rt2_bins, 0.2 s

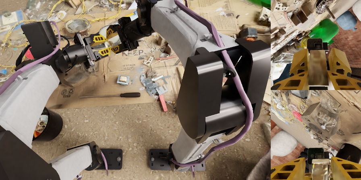R 384 85 192, 10 80 -60, -74 -35 -58, 33. L 359 100 209, 60 -75 -30, 73 36 58, 20. Camera 38 -9 573, 39 2 -92, 1 -100 -2

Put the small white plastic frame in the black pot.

0 128 122 132 128 128 128 166 119 138 131 137 123 131 215
